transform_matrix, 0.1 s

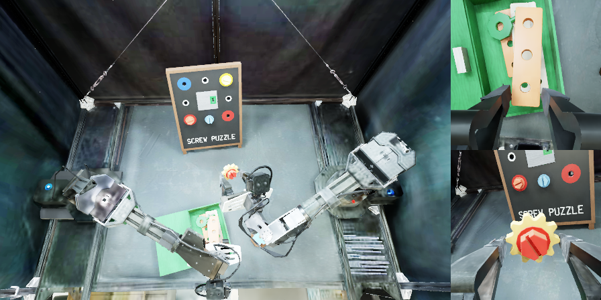R -12 -41 248, 87 41 -27, 32 -90 -31, 53. L -192 12 97, 29 4 -96, 7 -100 -2, 30. Camera -286 -20 962, 44 -1 -90, -1 -100 0
right matrix: 0.367 0.324 0.872 -0.012 -0.180 -0.895 0.408 -0.041 0.913 -0.307 -0.270 0.248; gripper: 0.053
left matrix: 0.955 0.072 0.287 -0.192 0.062 -0.997 0.043 0.012 0.289 -0.023 -0.957 0.097; gripper: 0.030

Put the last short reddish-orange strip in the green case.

right matrix: 0.353 0.322 0.879 -0.013 -0.156 -0.906 0.394 -0.041 0.923 -0.276 -0.269 0.236; gripper: 0.012
left matrix: 0.951 0.052 0.303 -0.200 0.049 -0.999 0.016 0.011 0.304 -0.001 -0.953 0.087; gripper: 0.000
